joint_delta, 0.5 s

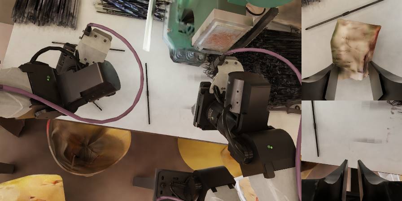R joints 16 42 35 -47 4 5, 186 -267 108, 59 9 -80, 16 -99 1, 17. L joints -63 96 54 -17 -36 -38, 236 19 54, 71 -12 -69, -24 -97 -8, 51. Camera 3 -16 703, 29 -21 -94, 10 -96 24

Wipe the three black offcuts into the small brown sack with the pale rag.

R500500500500500500501 L517525486613528541460
